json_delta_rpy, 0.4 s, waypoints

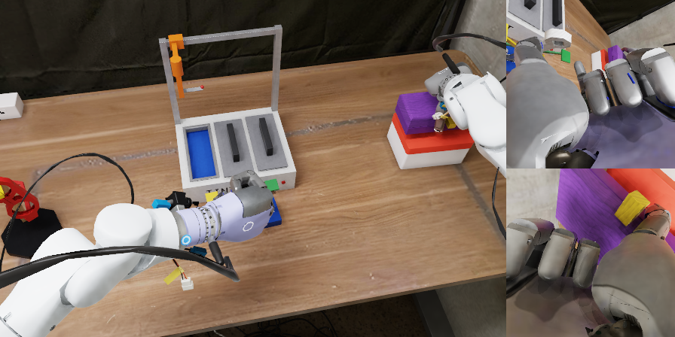R 660 -487 131, -4 -52 -85, -91 37 -18, 82, tips -75 -113 231, -74 -214 231, -30 -142 132, -9 -145 128, 10 -152 121. L 503 12 203, 92 -15 -36, -13 -99 6, 52, tips -61 142 217, -60 205 218, -24 158 120, -4 160 116, 15 165 107. Camera 37 98 885, 59 -13 -79, -22 -98 0

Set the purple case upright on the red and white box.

{"right": {"position": {"x": -3.5, "y": 2.1, "z": -22.3}, "rotation": {"roll": -0.3, "pitch": 0.3, "yaw": -0.5}, "grip": 0.87, "thumb": {"thumb_x": -0.1, "thumb_y": 0.1, "thumb_z": 0.0}, "index": {"index_x": 0.0, "index_y": -0.1, "index_z": 0.0}}, "left": {"position": {"x": 0.2, "y": 0.2, "z": -0.1}, "rotation": {"roll": 0.1, "pitch": -0.1, "yaw": 0.1}, "grip": 0.57, "thumb": {"thumb_x": 0.2, "thumb_y": 0.6, "thumb_z": 0.0}, "index": {"index_x": 0.3, "index_y": -0.8, "index_z": 0.0}, "middle": {"middle_x": 0.0, "middle_y": 0.1, "middle_z": -0.1}, "ring": {"ring_x": 0.0, "ring_y": 0.0, "ring_z": -0.1}}}
